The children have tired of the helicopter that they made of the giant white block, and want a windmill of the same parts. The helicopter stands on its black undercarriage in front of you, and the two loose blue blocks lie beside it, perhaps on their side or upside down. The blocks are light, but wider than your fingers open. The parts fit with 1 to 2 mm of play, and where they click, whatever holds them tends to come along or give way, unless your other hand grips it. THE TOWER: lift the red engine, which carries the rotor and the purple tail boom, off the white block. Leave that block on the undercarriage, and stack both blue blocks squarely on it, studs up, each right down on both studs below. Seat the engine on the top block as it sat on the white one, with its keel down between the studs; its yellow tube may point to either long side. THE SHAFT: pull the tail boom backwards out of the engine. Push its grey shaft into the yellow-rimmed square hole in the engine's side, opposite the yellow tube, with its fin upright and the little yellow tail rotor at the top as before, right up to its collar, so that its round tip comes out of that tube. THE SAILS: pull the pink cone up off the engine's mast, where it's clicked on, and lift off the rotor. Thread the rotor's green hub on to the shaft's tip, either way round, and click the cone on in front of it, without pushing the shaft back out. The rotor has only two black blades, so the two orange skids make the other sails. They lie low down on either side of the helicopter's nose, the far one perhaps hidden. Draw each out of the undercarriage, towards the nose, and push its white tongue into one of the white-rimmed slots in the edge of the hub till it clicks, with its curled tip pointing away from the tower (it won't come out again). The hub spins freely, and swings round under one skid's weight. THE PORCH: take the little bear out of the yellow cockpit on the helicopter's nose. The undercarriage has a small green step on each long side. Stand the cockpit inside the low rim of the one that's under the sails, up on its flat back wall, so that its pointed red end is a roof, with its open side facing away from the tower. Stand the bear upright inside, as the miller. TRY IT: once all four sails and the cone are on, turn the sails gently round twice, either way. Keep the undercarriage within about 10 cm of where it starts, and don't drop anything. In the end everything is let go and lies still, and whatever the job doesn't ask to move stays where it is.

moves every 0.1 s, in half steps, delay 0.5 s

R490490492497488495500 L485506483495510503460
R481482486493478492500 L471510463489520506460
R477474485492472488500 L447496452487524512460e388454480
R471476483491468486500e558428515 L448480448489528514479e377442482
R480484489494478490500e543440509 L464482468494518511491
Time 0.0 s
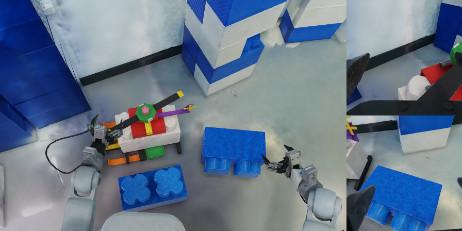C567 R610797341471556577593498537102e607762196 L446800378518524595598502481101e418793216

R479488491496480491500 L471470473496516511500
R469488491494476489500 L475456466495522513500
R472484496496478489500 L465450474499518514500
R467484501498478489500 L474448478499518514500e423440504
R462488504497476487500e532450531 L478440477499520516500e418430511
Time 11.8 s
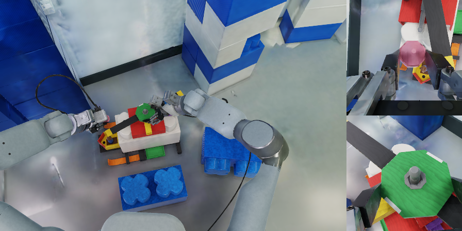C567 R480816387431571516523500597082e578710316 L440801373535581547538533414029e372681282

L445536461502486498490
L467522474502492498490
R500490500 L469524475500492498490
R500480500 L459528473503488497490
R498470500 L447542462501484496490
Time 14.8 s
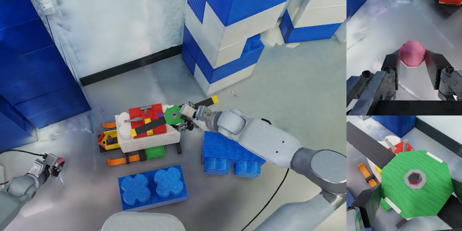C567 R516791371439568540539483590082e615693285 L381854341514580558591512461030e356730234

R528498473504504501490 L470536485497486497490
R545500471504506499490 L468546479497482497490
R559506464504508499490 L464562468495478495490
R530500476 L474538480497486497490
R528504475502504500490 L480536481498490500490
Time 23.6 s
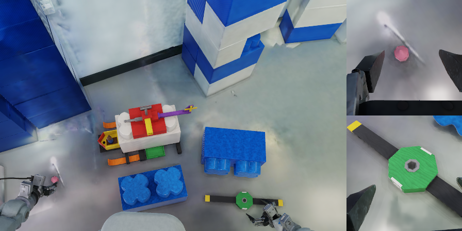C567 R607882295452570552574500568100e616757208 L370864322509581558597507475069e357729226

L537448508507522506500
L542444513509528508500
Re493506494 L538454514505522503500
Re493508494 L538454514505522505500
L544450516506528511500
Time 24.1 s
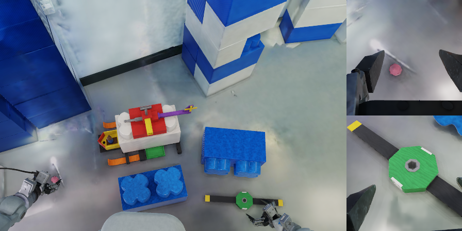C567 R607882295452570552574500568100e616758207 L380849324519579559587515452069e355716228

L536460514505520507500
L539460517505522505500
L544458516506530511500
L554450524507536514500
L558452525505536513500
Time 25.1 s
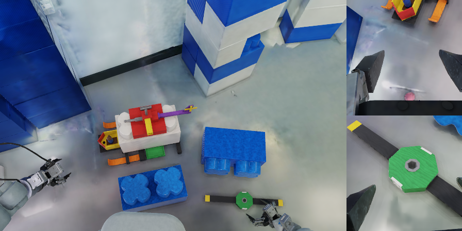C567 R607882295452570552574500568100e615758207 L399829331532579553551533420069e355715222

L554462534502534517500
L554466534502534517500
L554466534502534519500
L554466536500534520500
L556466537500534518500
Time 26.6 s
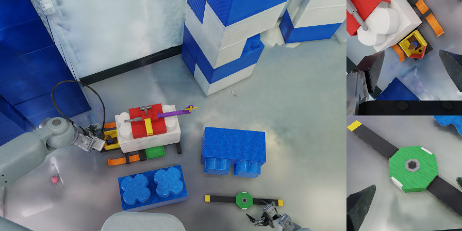C567 R607882295452570552574500568100e615759207 L440805357522594524447532421069e365701279

L535492526501518513500
L537492528503518513500
L544496532504524517500
L542498521503520513500
L538500523505518513500
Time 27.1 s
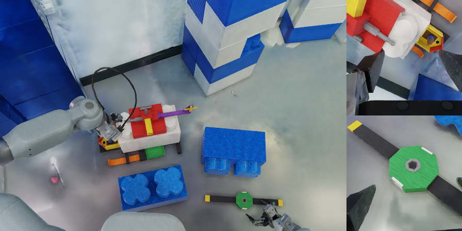C567 R607882295452570552574501567100e614759206 L453801366511597521424522439069e379693297

L549504529506524518500
L545504520504518511500
L533506519504514511500
L534508522506516511500e556490526
L541510517504518511500
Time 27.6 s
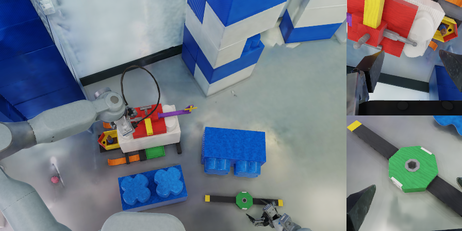C567 R607882295452570552574500568100e614759206 L465800373502597524411513457069e395689309

L523506515504512509500
L517504514505508507500
L517508508503508507500
L515508507501506506500
L511506506501506504500
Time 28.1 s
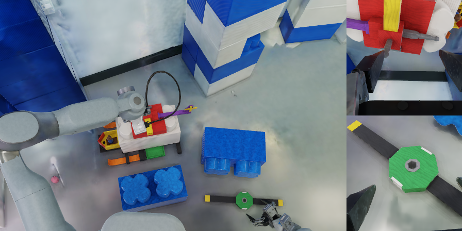C567 R607882295452570552574500568100e614759206 L475801378497596528405506471069e407688315

L509506506501504504500
L509506504501504504500
L511506504501506504500
L507506504
L502504502
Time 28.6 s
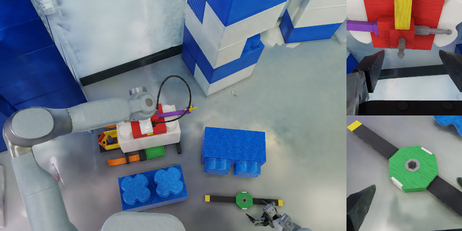C567 R607882295452570552574500568100e614759206 L480802381495595531403502478069e415687318

hold
hold
hold
hold
L499526506
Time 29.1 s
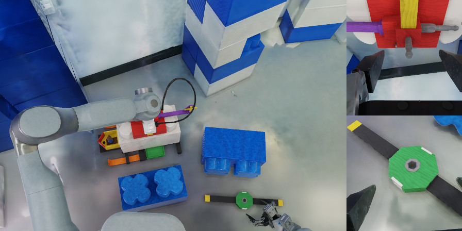C567 R607882295452570552574500568100e614759206 L482803382493595532402500481069e418688320

L497548512500502500500
L497560514
L497552514
L497542512
L498534510
L498526508
L498522508
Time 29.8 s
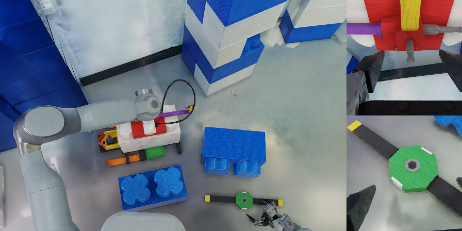C567 R607882295452570552574500568100e614759206 L481811384494595532402500482069e419692321

L499518506e497524503
L499514504e495524503
L502512502
L501512504
L503514507
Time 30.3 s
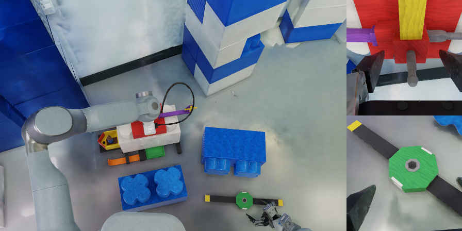C567 R607882295452570552574500568100e614759206 L481818386494595532402500482069e421697323

L503508503
L502502500500500502461
L500500500502500502461
L500500500500500500471e494508499
L498500498500500500487e492508498
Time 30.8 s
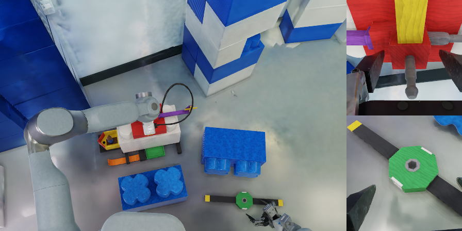C567 R607882295452570552574500568100e614759206 L481822388494595532402500482069e421701323

L498500498500500500487
L500500498500500500487
hold
hold
hold
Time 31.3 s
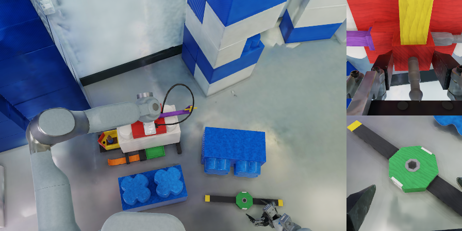C567 R607882295452570552574500568100e614759206 L481822388493594532402499482044e421702323

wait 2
R485474505496504509460 L500486500
R469450510491508521460 L500470500
R457424519490512527460 L504444501
R450412522488514528467 L506426501502502498490
R444406525487512530479 L509418486502510498490
R442406530487512530489 L512420466502514498490
R441408534489512530500 L515426440500522498490
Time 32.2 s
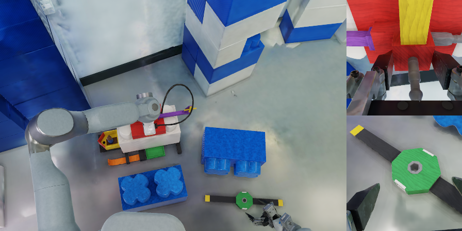C567 R605878295448569551576508565072e615756205 L480821387493595531402498482044e419700323

R441408538489512532500e503482488 L517430422500528498490
R447422538490510528500 L513442431502526498490
R457434540493510523500 L511454447502520498490
R460442534493508521500 L511462457502516498490
R459444536493508521500 L509474477502510498490
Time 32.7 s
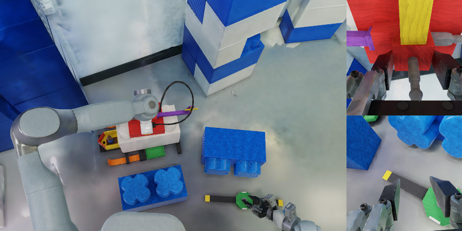C567 R590854303437558552577540549040e619748202 L481802378496595532400498493044e413690318

R459446538493508521500 L507486495
R458448542495508522500 L503492505
R458450544495508522500 L505492505
R455450546493508521500 L505492505
R454454543493506521500 L505492507
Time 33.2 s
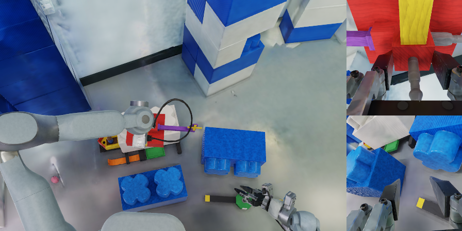C567 R580839311430548553571560538040e619747201 L483795366501595532400499507044e406683314

R452456543495506523500 L503494505
R449458544495508523500 L501496504
R452460543495508522500 L502498502
R448460542495506522500e507506526
R446462542493506523500e512502531
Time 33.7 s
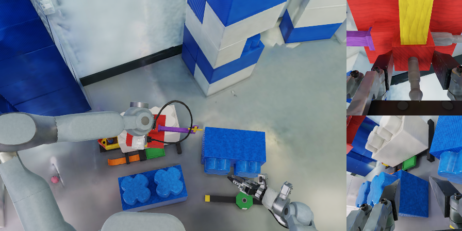C567 R569827322426538556560575528040e618751203 L483794366501594533400499507044e406683313

R447468536493504521500
R445468535493506521500
R443466539493508523500e497516524
R443466537495506523500e506508530
R442472532493504521500
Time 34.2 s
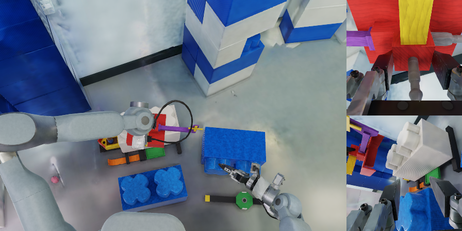C567 R559818331424527559546586520040e616756206 L483794366501594533400499507044e406683313

R437470534493506523500
R438468532495506523500e491522523
R438468530495506522500e496516528
R441474526494504519500
R444474523494504519500
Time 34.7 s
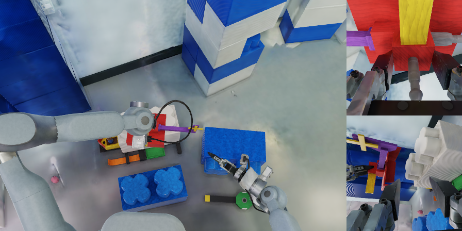C567 R544811341424515563527596510040e615761212 L483794366501594533400499507044e406683313

R459480518497504514500
R468482514498502510500e502504519
R473486511498502510500e509496523
R474490509498500508500
R476492505499500506500
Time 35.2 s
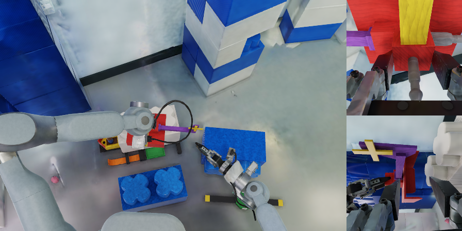C567 R532805348426505567511599504040e612767216 L483794366502594533400499507044e406683313

R482492506499502506500
R484490507
R484492507497500505500e505498513
R486490507499502506500e507496514
R487494503
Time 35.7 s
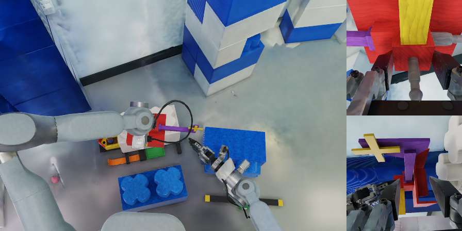C567 R525802350427501569503600502040e610770219 L483794366502594533400499507044e406683313

R490496500
R496496501
hold
hold
hold
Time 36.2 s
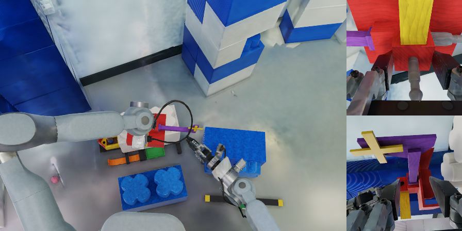C567 R523800351428499570499600501040e609771221 L483794366502594533400499507044e406683313

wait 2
R480502516
R463504531
R465502529
R474502525
R479504522
R481502520
R486502517
R489502514
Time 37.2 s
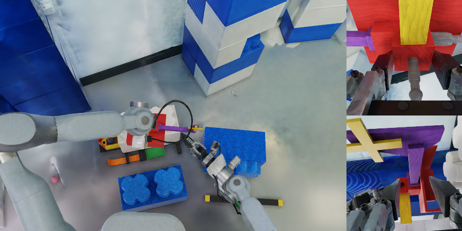C567 R517800356428498569499600501040e606774224 L483794366502594533400499507044e406683313

R492504507
R494504507
R492504510e501500515
R491502512e501500516
R492502510
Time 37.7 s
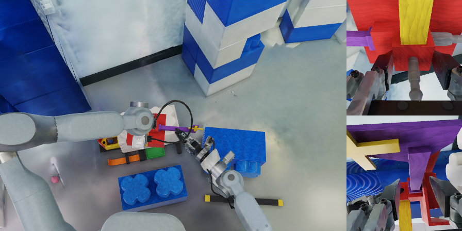C567 R512800360428498570499600501040e603778228 L483794366502594533400499507044e406683313

R496502507500500502473
R498502502500500502473
R500502500500500500481
R500502500500500500495
hold
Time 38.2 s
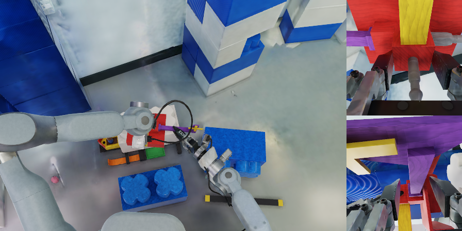C567 R510800363428498570499600501036e602779230 L483794366502594533400499507044e406683313

hold
hold
hold
hold
hold
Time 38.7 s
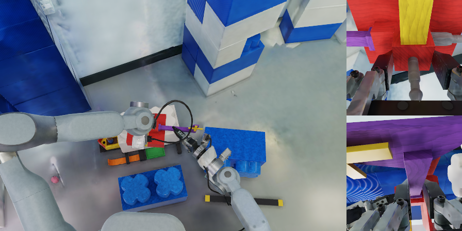C567 R510801363428498570498600501016e602779231 L483794366502594533400499507044e406683313

hold
R511500498
R521500498
R537500498
R549502498500502500507 L494502501
R562504499 L491502502
R560502499
R562502499
R562500499e535466499
R562500499e536462502
R558500498
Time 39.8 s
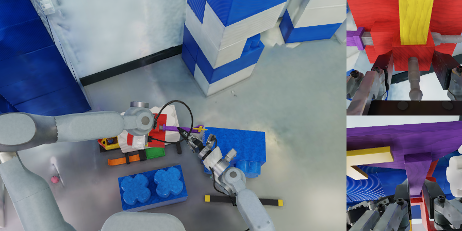C567 R519801362428498569498600501016e606775230 L483793366502594533400499508044e406682313

R558500498
R564500497
R564500497
R557500500e527464506
R547500500e526464512
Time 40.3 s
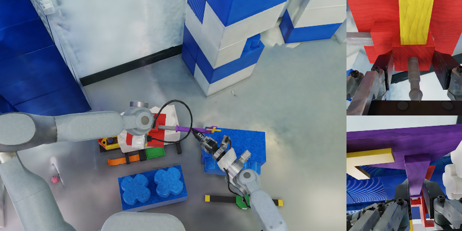C567 R533801361428498569498600501016e613768229 L483794367501594533400499507044e406683313

R533500501
R523502499
R521500498
R520500500e516476512
R520500500e517474514
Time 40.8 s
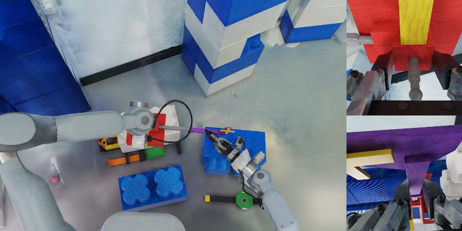C567 R546801360428498570498600501016e618762229 L483794367501594533400499507044e406682313

R516502499
R516502499
R516500499
R512500501
R506498501e510484510
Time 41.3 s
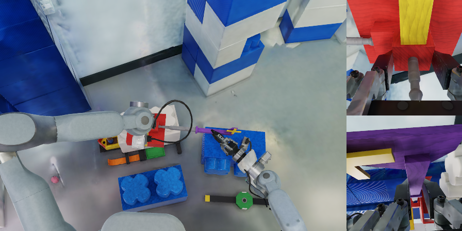C567 R551801360428498570498600501016e621758230 L483794366501594533400499507044e406682313

Re508486510
hold
hold
hold
R501484504498498498500
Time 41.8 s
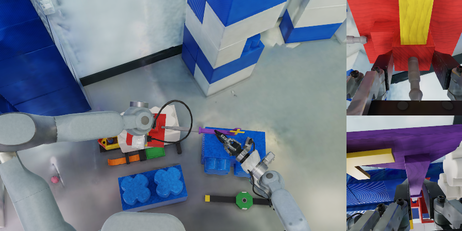C567 R553801359428498570498600501016e622755231 L483794366501594533400499507044e406682313

R503470507
R504456509498498498500 L502500500500512500490
R501456506498496498500 L502500500500524500490
R499470504 L495500503500530500490
R499486504e510480512 L493500503500532500490
Re508482512 L493500503500534502490
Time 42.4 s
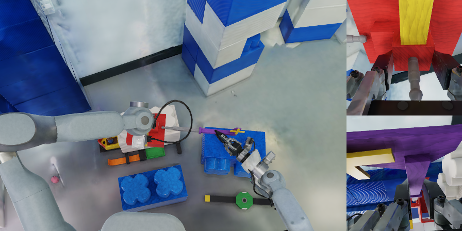C567 R554799360428499569499600500016e624752232 L483794366501594533400499507044e405683313

L493500503500536502490
L495498505500536500490
L492498507500534500490
L493500505500532500490e494478489
L495502505500534500490e503470488
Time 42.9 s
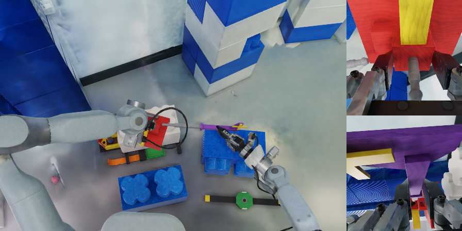C567 R554793361427501568500600499016e626747233 L485794366511595531407499536044e401683311

Re506486510 L488498508502534502490
Re508484512 L490498510502534502490
L492500507500534500490e510472494
L495500505500534498490e522460494
L488498510502534502490
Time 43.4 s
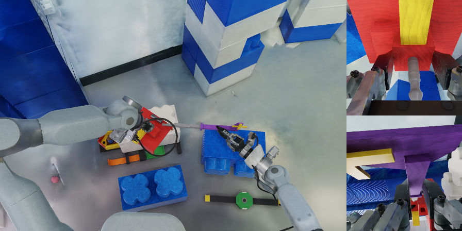C567 R554793361427501568500600499016e627746234 L486794365522595524426500568044e398680308

L487500512502532502490
L494500509502534500490e533468501
L496498507500534500490e543460501
R492500500e504490509 L488498510502534502490
R482500500e502492511 L489498514502534502490
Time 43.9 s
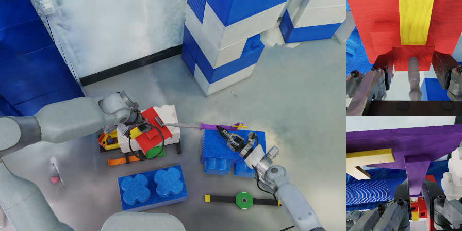C567 R554793361427501568500600499016e627745235 L486793365528595516450500587044e400675307

R474500498 L492500510502530500490
R478500499 L496500511502524500490
R480500500 L492502507500518500490e517494506
R485498501 L497500505500512500490
R485498501 L492500509502512502490
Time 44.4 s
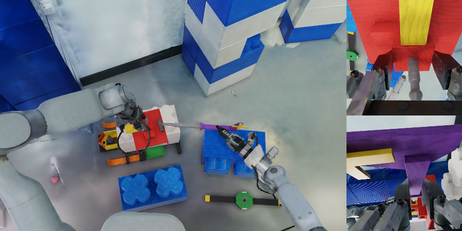C567 R552793361427501568500600499016e628744236 L486793364532594505484500599044e407670308

R484500501 L494498507502516500490
R482500500 L496500507502518500490
R488500499 L494502507500510500490
R494500501 L495502505
L495502505
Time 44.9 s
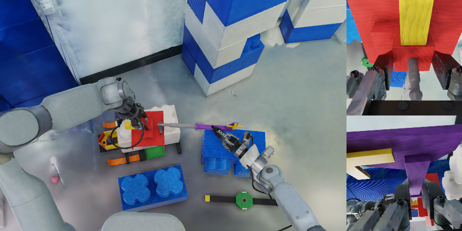C567 R549793361427501568500600499016e627745237 L486793364533595500499500600044e410670309

L495502503
L495500503
L495500505
L497500503
hold
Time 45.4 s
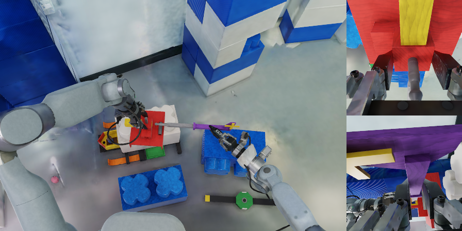C567 R547793361427501568500600499016e627745237 L486793365533594498507500600044e411670310

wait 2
R496500499
R490498498
R484498497500500502500
R482500498
R480502498
R482502498
R488500497
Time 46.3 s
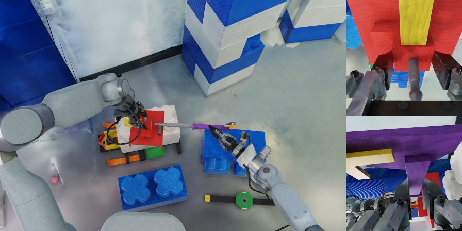C567 R546793362427501568500600499016e627746237 L485793365533594498507500600044e411670310

R490502500
R488502499
R486500499
R486498499
R485500501
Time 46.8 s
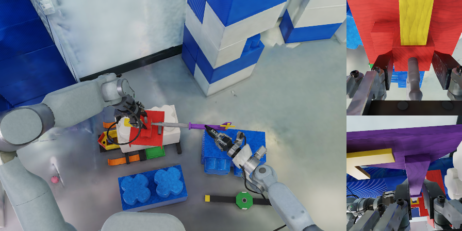C567 R542793361427500568499600499016e626747237 L485793365533594498507500600044e411670310

R490500500
R496500499
hold
hold
R490500500
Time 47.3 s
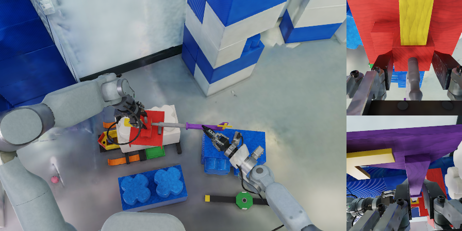C567 R538793362427500568499600499016e626748238 L485793365533594498507500600044e411670310

R479500502498500500500
R469498501
R467496503
R467498501
R467498501
R465498503
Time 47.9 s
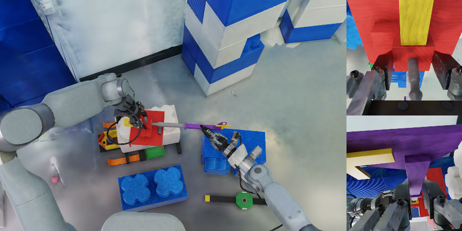C567 R536794362427501568500600498016e625750238 L485793365533594498507500600044e411670310

R461498502
R453498502
R449498501
R445498500
R446498503
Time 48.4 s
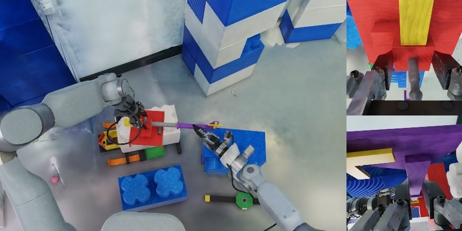C567 R528793362427501568500600498016e623753240 L485793365533594498507500600044e411670310

R448498503e477536503
R455498500e477532501
R469498501
R477498501
R479498502
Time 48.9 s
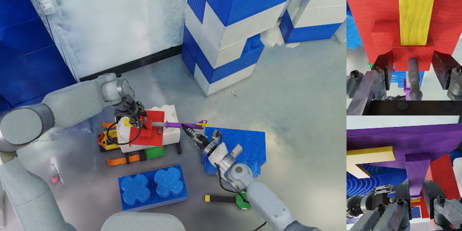C567 R515793363427501568500600498016e619760242 L485793365533594498507500600044e411670310

R480498500
R482498500
R487500501
R489498502
R487500501
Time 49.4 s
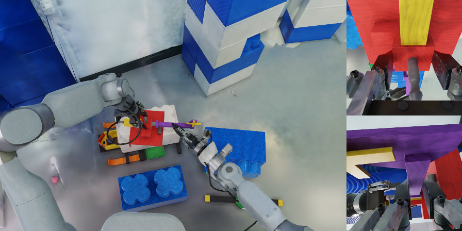C567 R508793364427501568500600498016e615764243 L485793365533594498507500600044e411670310

R485500501
R490498500
R494498499
R496498499
R496498499
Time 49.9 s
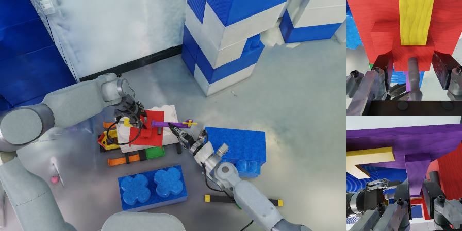C567 R504793364427501568500600498016e614766244 L485793365533594498507500600044e411670310

R496498499
R496498499
R496498499
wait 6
R497498497500500500524
R497498497500500500524
R502502500500500500518
R504506501500502498505
R504504501
